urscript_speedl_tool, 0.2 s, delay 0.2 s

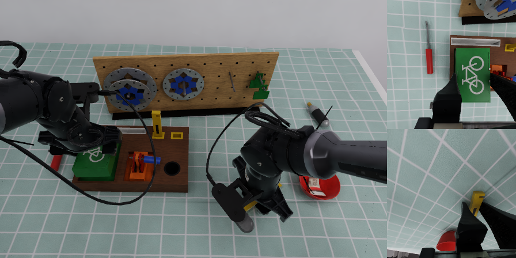R 149 536 243, 12 99 5, -55 2 83, 33. L -188 466 319, 5 96 28, 100 -5 1, 70. Camera 551, 2 78 63, 100 -3 0

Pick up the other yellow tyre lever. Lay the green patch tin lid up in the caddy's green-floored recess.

speedl(in_tool([-0.001, 0.002, -0.011, -0.01, -0.67, 0.01]), a=5) # right
rq_move(171) # right
speedl(in_tool([0.000, 0.000, 0.000, 0.00, 0.00, 0.00]), a=5) # left
rq_move(180) # left
